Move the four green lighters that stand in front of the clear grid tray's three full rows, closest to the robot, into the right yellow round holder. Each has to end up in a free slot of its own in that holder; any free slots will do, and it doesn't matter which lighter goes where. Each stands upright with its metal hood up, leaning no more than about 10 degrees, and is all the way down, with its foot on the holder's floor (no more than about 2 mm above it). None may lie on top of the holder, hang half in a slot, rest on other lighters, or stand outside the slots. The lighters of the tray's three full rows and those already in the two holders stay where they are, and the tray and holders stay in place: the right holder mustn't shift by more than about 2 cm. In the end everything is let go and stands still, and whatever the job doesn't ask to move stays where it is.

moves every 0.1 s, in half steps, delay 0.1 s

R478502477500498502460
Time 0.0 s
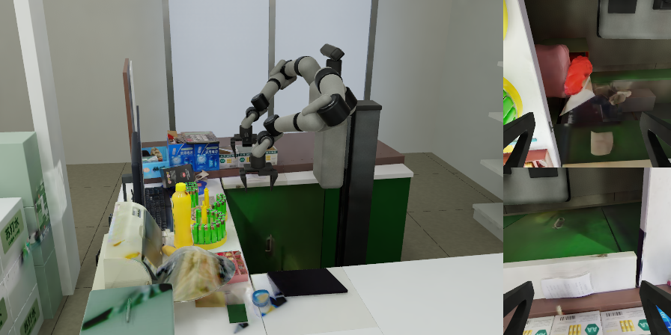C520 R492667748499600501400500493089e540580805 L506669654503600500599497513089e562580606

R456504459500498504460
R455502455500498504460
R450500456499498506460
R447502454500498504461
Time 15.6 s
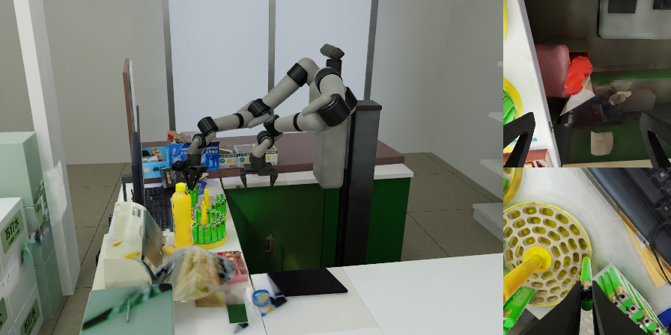C520 R440677678489598481414500551009e507611735 L506669654503600500599497513089e562580606

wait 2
R502504502
R506506505
R510508505
R509510507
R507516511
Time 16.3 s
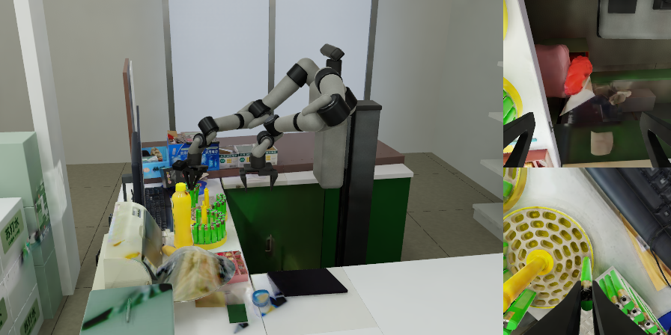C520 R440677678487597480414500551009e507612735 L506669654503600500599497513089e562580606

R505518507
R506516503
R504516502
R504516502
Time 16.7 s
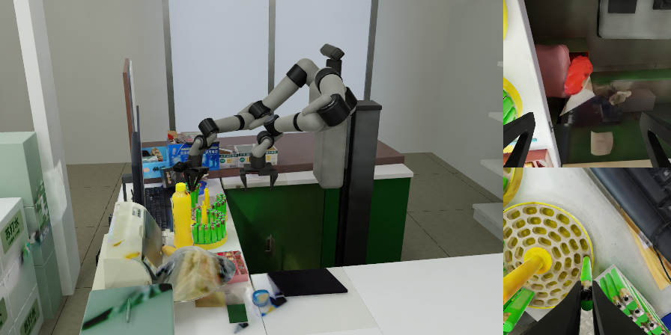C520 R440679678488597480414500551009e508613736 L506669654503600500599497513089e562580606

R504518504
R502518502e498492498
R504514502e498490498
R506508501
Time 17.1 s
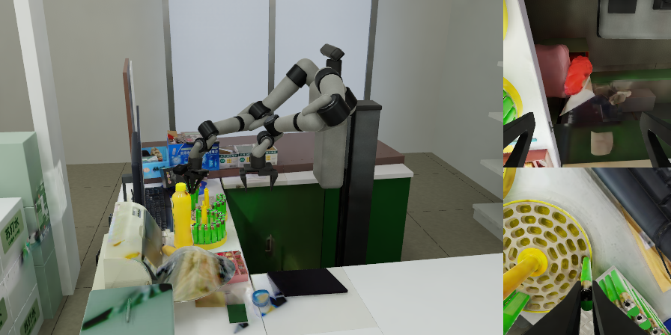C520 R440682679488597480415500552009e508614736 L506669654503600500599497513089e562580606

R510506497
R507506495
R505510492
R502508496
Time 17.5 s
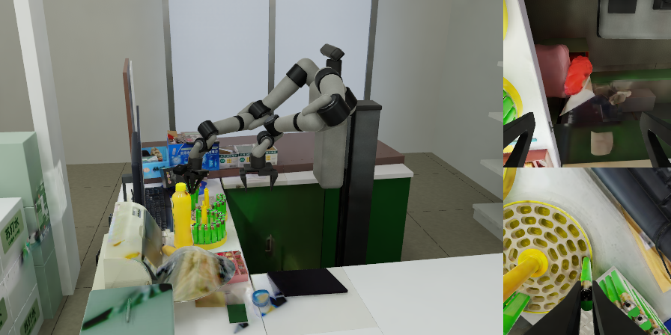C520 R440682679488597480415500552009e508613736 L506669654503600500599497513089e562580606

R500506500
R502506504
R506506505
R506508503
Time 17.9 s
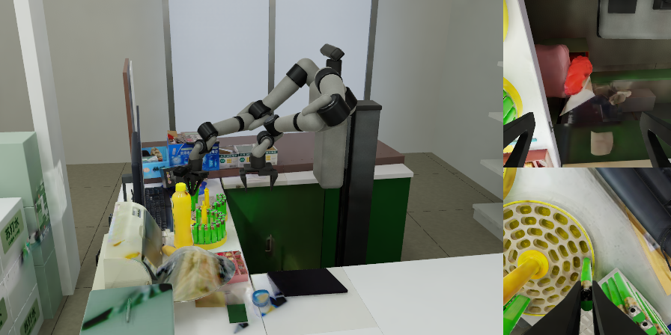C520 R440683678488597480414500552009e508613735 L506669654503600500599497513089e562580606

R504512498
R504518500e499494494
R504518502e499494494
R504510502
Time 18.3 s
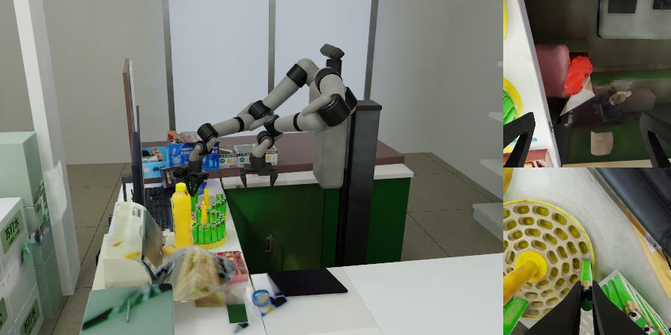C520 R440685679488597480415500552009e508613735 L506669654503600500599497513089e562580606

R504504498
R504504500
R504504500
R504504500
R502504500
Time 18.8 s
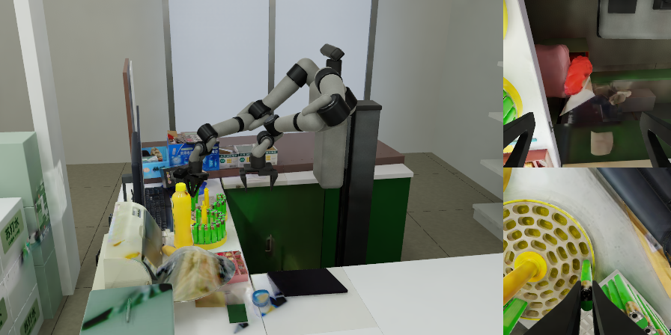C520 R440685679488597480415500552009e508612734 L506669654503600500599497513089e562580606

hold
hold
hold
hold
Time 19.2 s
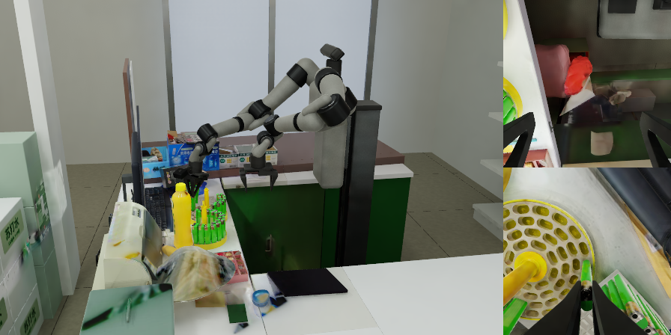C520 R440685678488597480414500552009e508612734 L506669654503600500599497513089e562580606

R502502500500500500513
R502502500500500500513
R500500500500500500510
R498498500
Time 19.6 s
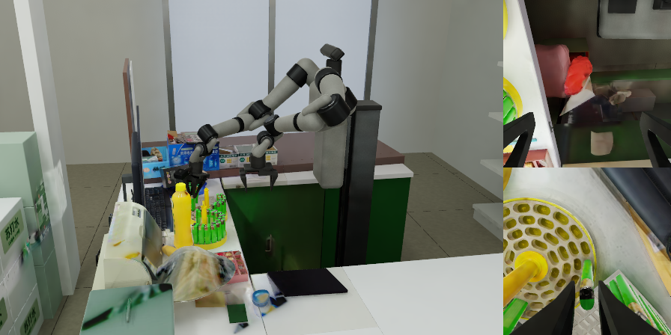C520 R441686678489597480414500552020e508612734 L506669654503600500599497513089e562580606

hold
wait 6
R500474500
R500448500
R499436506506486503480
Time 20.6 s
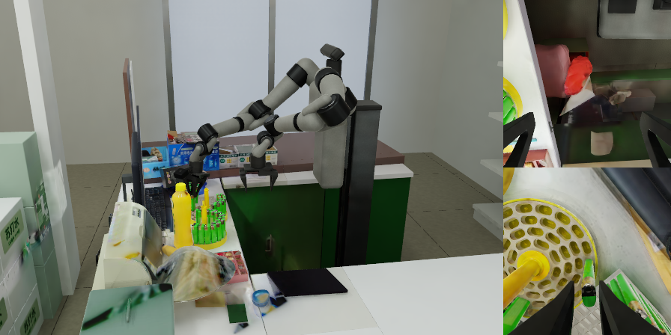C520 R441683678488597480414500552021e507611735 L506669654503600500599497513089e562580606

R500444516510472505480
R502470536512466503492
R499484550513466506500
R499496560513466506500
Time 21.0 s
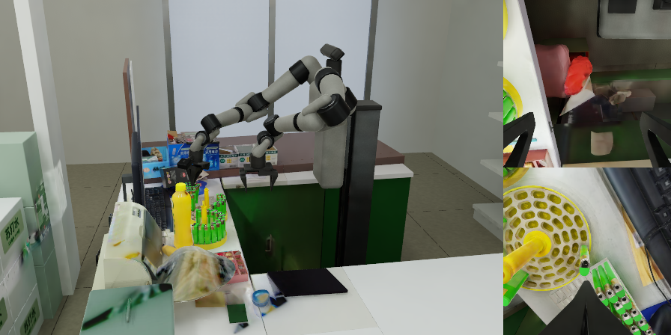C520 R441674681488598485406493534000e506604741 L506669654503600500599497513089e562580606

R502498559514466504500
R502498559514466504500
R502496557513466506500
R502496557513466506500
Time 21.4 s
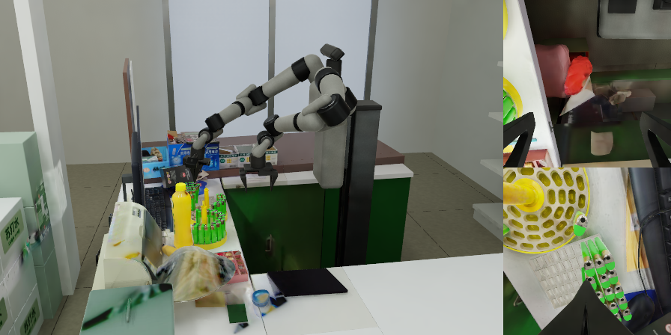C520 R442674691487599490401488509000e506599752 L506669654503600500599497513089e562580606

R500496554512468503500
R500496540508480503500
R501504530508486503500
R504512521508484501500
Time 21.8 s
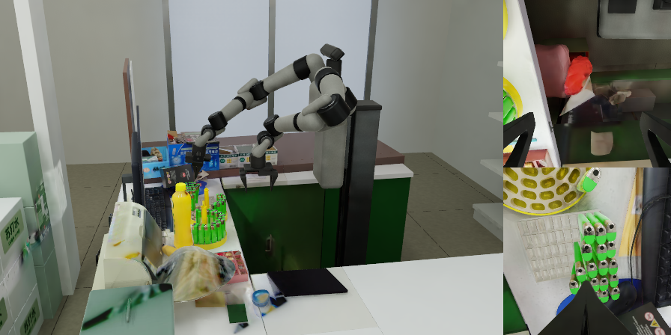C520 R442674700485599494402485490000e507594759 L506669654503600500599497513089e562580606

R504514519506484501500
R500510518504490500500
R498510514
R502512504
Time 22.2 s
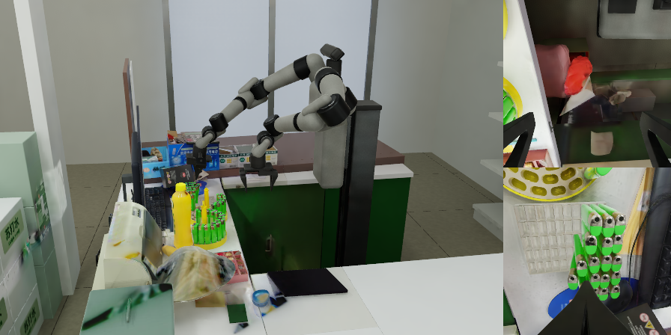C520 R442676703484599495403484481000e507594761 L506669654503600500599497513089e562580606

R502514502
R502518504
R499518506
R500512500
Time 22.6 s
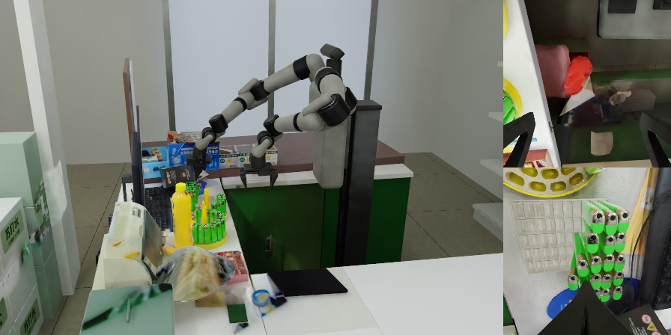C520 R441678704485599496403484481000e507595761 L506669654503600500599497513089e562580606

R500506498
hold
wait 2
R500518496
R501536492500498500500
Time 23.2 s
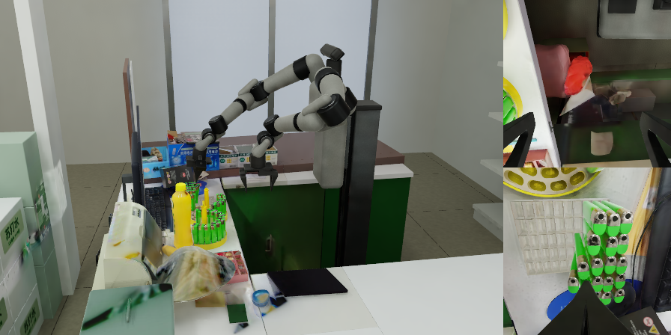C520 R441679704485599496403484481000e507596761 L506669654503600500599497513089e562580606

R503538492
R504530496
R504514500
R511514505
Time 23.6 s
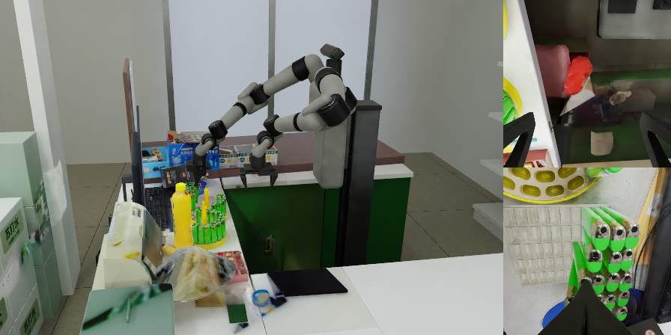C520 R441684702484599496404483480000e507598759 L506669654503600500599497513089e562580606

R517512506
R521512506
R523512509
R523512511
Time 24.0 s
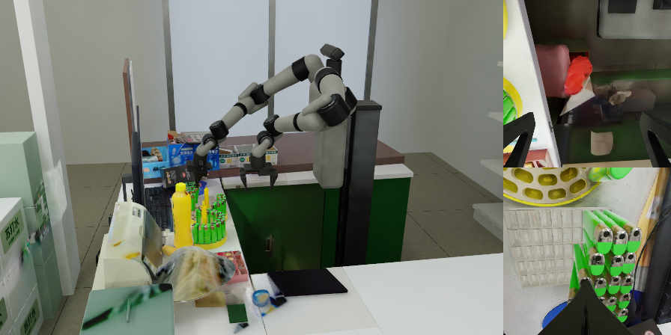C520 R442684702483598496404482479000e507599760 L506669654503600500599497513089e562580606

R519498508
R515484508
R509482507514502500500
R503484506528502503500
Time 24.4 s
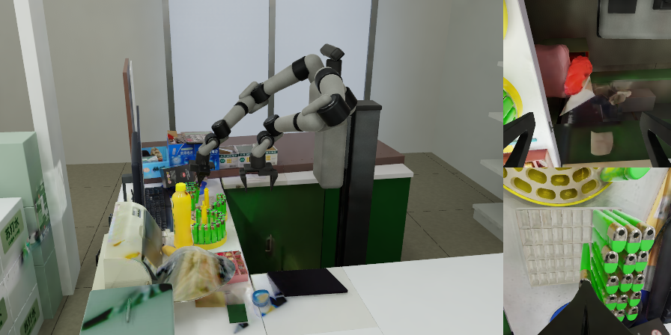C520 R444683703484599497404483479000e507598761 L506669654503600500599497513089e562580606

R504488496532502503519
R506486487530500505519
R501488494518502504515
R502494498506502501500
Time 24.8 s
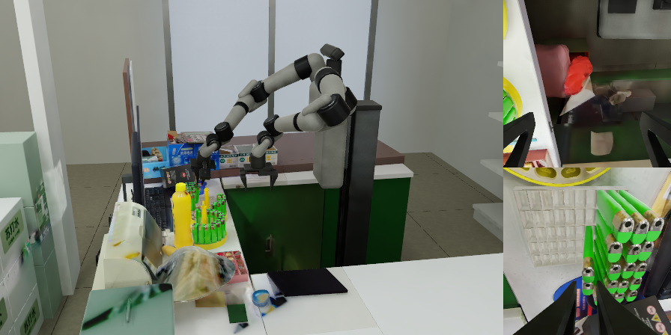C520 R445681703481597516404485477017e506594752 L506669654503600500599497513089e562580606

R500496504
R499498510
R499498508
R501498506
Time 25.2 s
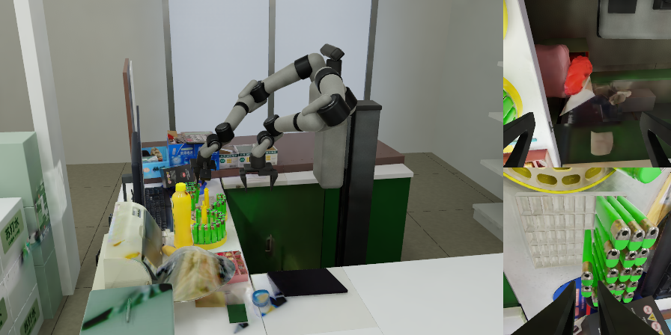C520 R445681702480597517404484477018e506594751 L506669654503600500599497513089e562580606

R499498506
hold
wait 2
R500506496
R501510488502500502500
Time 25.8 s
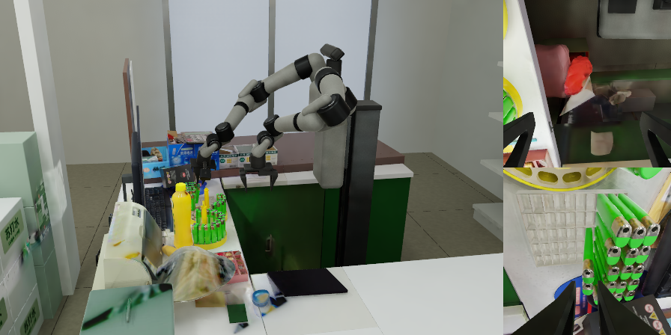C520 R445681703481597518404485478018e506594750 L506669654503600500599497513089e562580606

R501516488
R506520483
R503520488
R501516492
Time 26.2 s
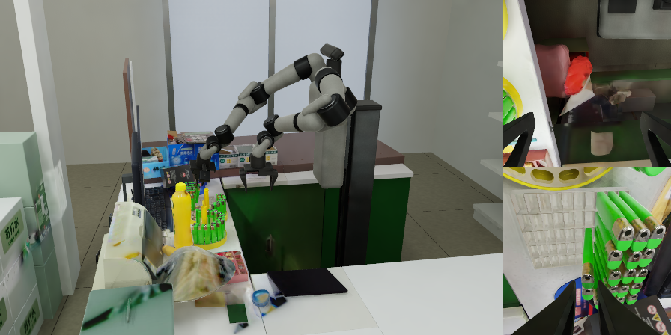C520 R445683703481596520403485479018e506596749 L506669654503600500599497513089e562580606

R501514488
R500510486
R499510488
R497510488
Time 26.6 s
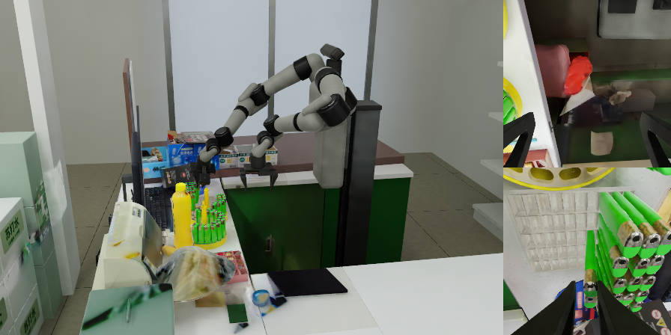C520 R445685704481596520403485479018e506597748 L506669654503600500599497513089e562580606

R498508486
R500506486498496502488
R500502486498496502488
R502502486498498500495
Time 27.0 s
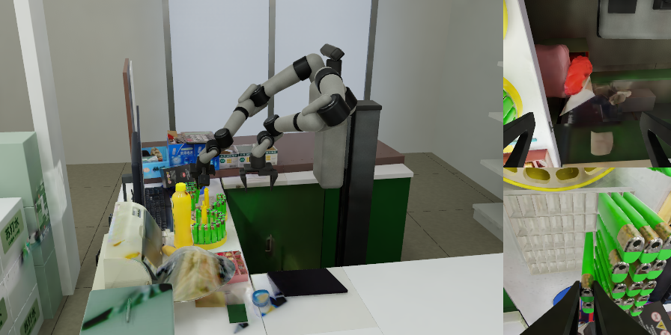C520 R444686704480596520403485479010e506598748 L506669654503600500599497513089e562580606

R504502486
R503502488
R505502489
R503502490
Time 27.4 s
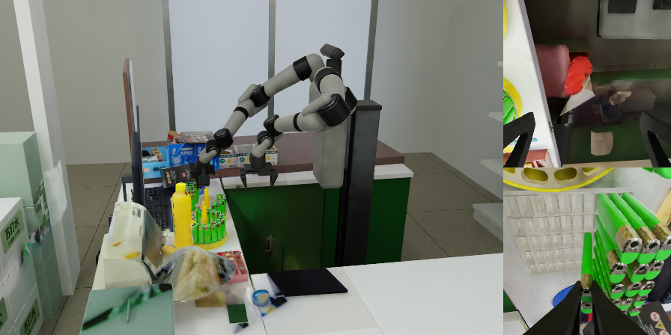C520 R444686703480596520404484479009e506598747 L506669654503600500599497513089e562580606

R503502492
R503502492
R502502496
R502502496
hold
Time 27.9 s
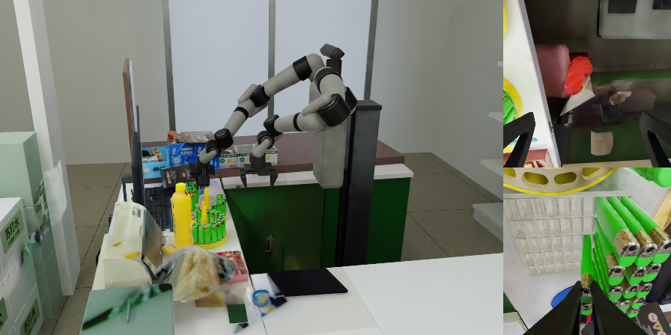C520 R444686703480596520404484478009e506598747 L506669654503600500599497513089e562580606

hold
R504480502
R508458503
R510440503500490500500
R505438509504482500500
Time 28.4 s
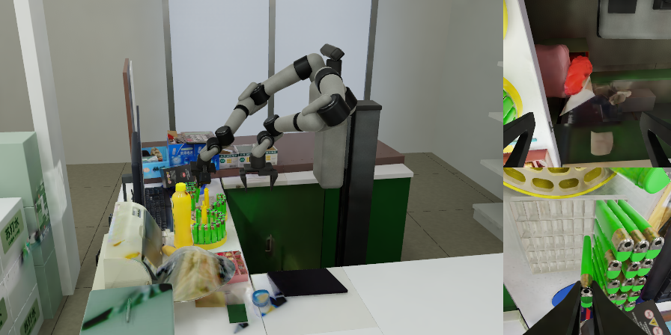C520 R445682700479596518405483475009e506595749 L506669654503600500599497513089e562580606

R502450522506474499500
R497462528506470499500
R499466524506468499500
R500466520508468499500
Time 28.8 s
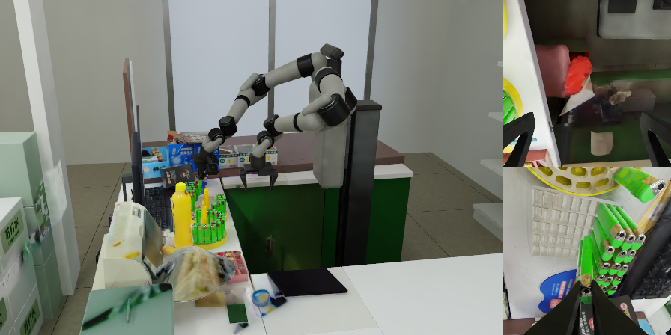C520 R447674699477596513412485455009e507587755 L506669654503600500599497513089e562580606

R496462518508466499500
R496462520508466499500
R498462520508466501500
R498464518508466501500
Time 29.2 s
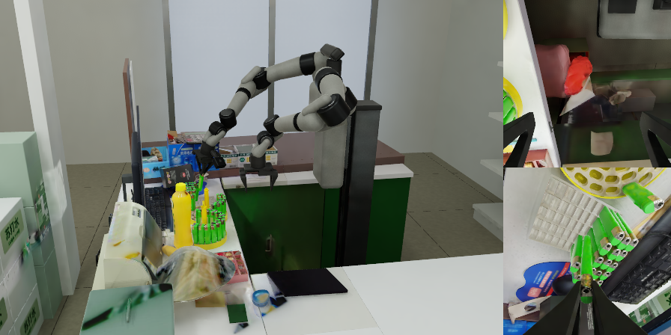C520 R448668699475596509427488433009e509580759 L506669654503600500599497513089e562580606

R499466512506466501500
R497466508506468501500
R500470502508466501500
R500472496508466501500
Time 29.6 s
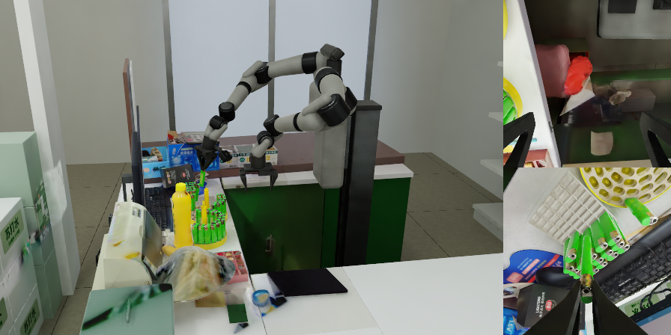C520 R450663698475597505447491416009e510576762 L506669654503600500599497513089e562580606

R497480492506466501500
R495484489506466503500
R491490487504468502500
R492492477502466502500
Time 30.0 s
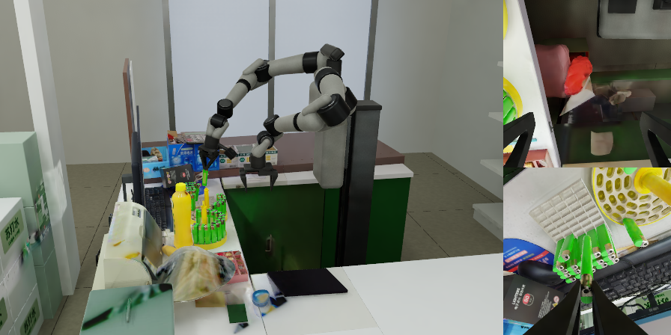C520 R453662696476597503471495404009e510574762 L506669654503600500599497513089e562580606

R491498475502466502500
R492506479504466502500
R492512483504466500500
R492514485504466500500
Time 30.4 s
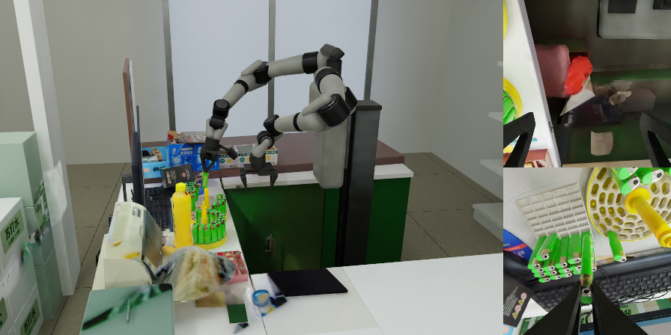C520 R453664691477597498498497400009e509575758 L506669654503600500599497513089e562580606

R487516489504466500500
R489518491502464500500
R487522491502466500500e492526479
R489526493502470500500
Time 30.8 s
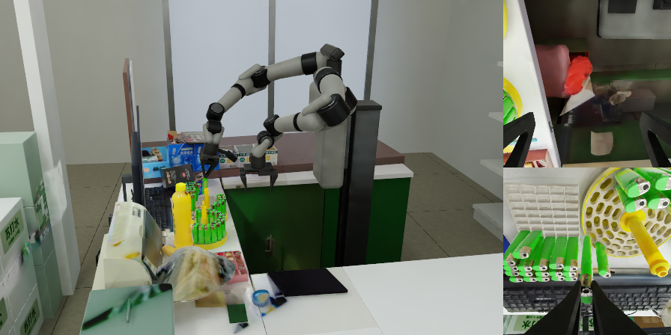C520 R453668688479598494525499403009e508579753 L506669654503600500599497513089e562580606

R490518497502484502500
R492514499
R490510503
R487514505
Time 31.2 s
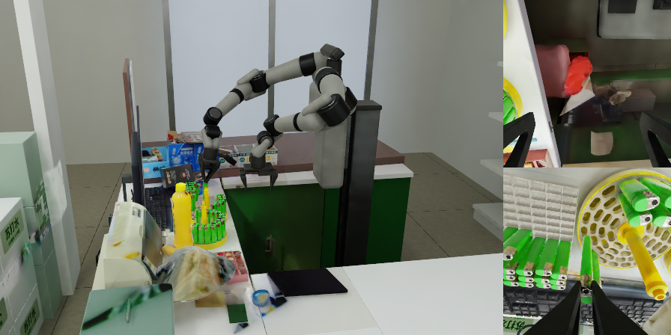C520 R453673686481598493536500407009e507583750 L506669654503600500599497513089e562580606

R487512507
R485508504
R485506504
R485506506
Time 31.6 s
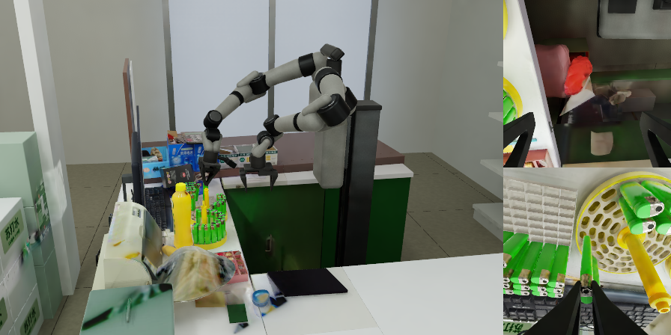C520 R453676686481598492536500407009e506585749 L506669654503600500599497513089e562580606

R487508507
R487504507
R487500505
R485496506
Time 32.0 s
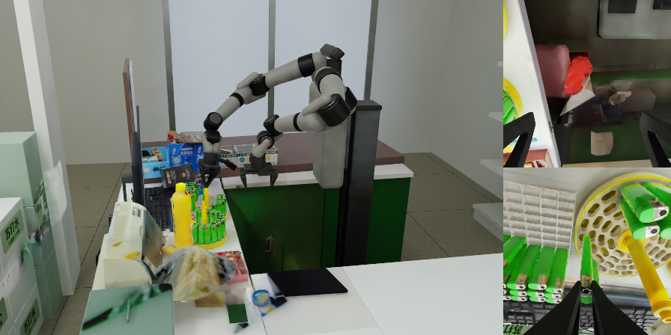C520 R453678686481598492536499407009e506586749 L506669654503600500599497513089e562580606

R485496506
R485496506
R485496506
R489496505
R494496501
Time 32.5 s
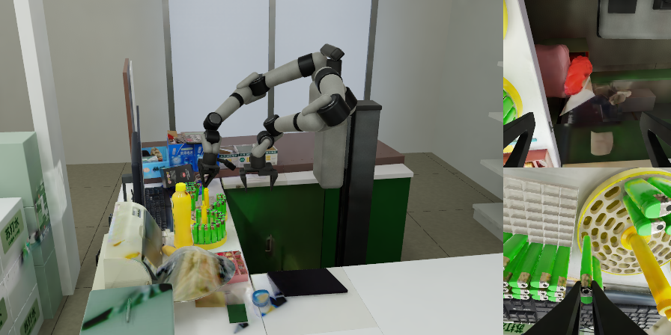C520 R452678686480598492535500406009e506586749 L506669654503600500599497513089e562580606

R496498504
R498498504
hold
hold
hold
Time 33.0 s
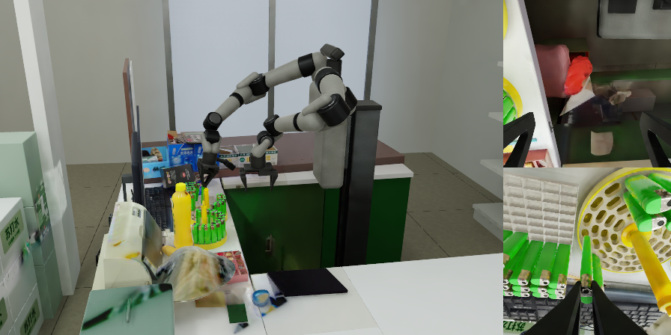C520 R451677686479598492535500406009e506586749 L506669654503600500599497513089e562580606

hold
R500504504
R497508506
R497508508
R497512508
R502516504
R502518504
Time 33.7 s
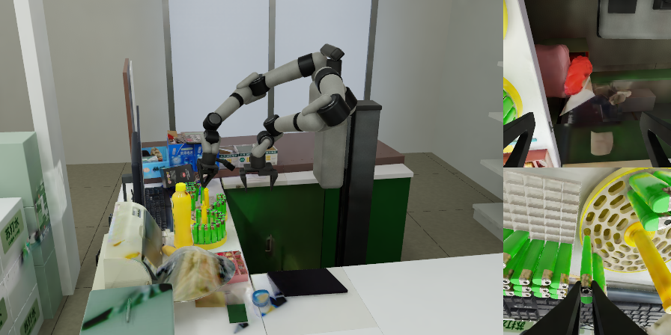C520 R451678687479597492535500406009e506587749 L506669654503600500599497513089e562580606

R502516502
R500512500
R502512496
R502514496
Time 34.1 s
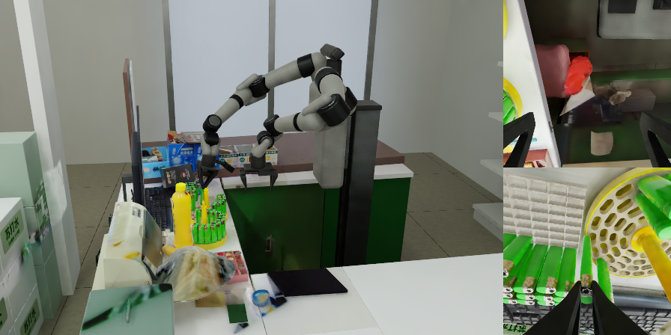C520 R450680688479597493534500406009e506588749 L506669654503600500599497513089e562580606

R502512498
R506508497
R509506495
R507508493
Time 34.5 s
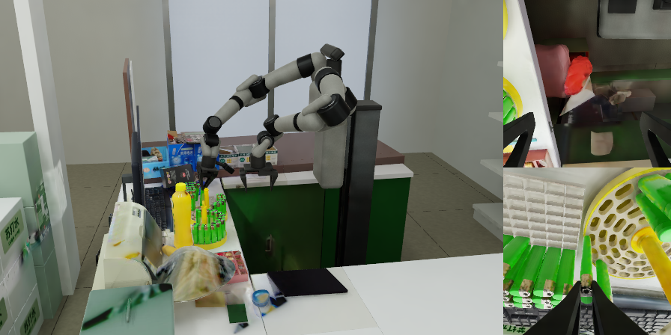C520 R450681688478597492534500406009e506589748 L506669654503600500599497513089e562580606

R505508492
R505508494
R500508500
R497506506
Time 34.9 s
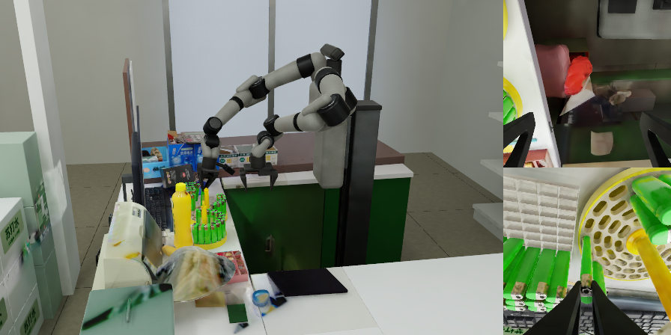C520 R450682687479597492534500406009e506589748 L506669654503600500599497513089e562580606

R503506506
R504510504
R504512500
R504516498
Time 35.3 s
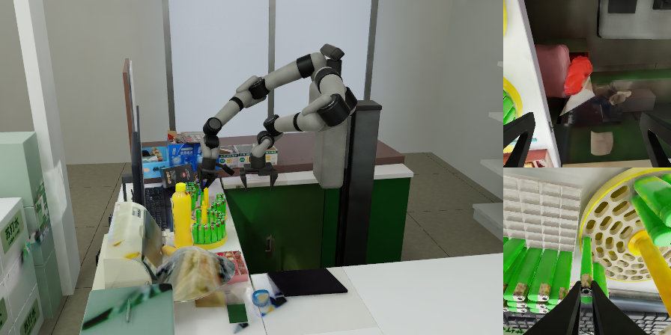C520 R450683687479597492534500406009e506590747 L506669654503600500599497513089e562580606

R502514498
R502510498
R502504498
hold
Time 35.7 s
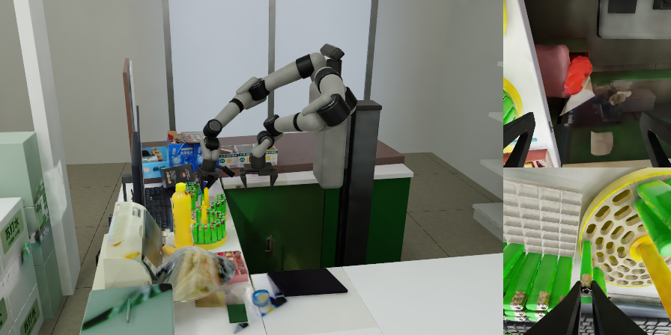C520 R451685687479597493535500406009e506591747 L506669654503600500599497513089e562580606

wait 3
R500502500500500498513
R500502500500500498513
R504504502500500498510
hold
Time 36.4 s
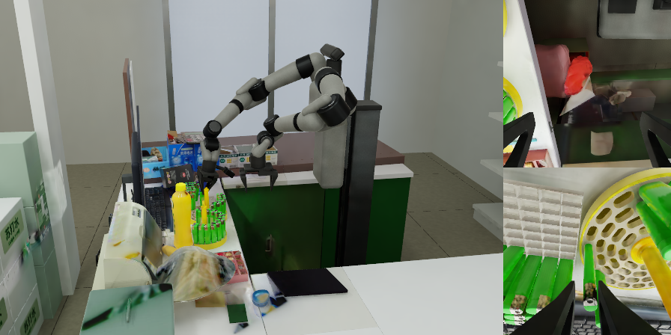C520 R451686688479598493534501406020e506591747 L506669654503600500599497513089e562580606

hold
hold
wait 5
R500472498
R500446498
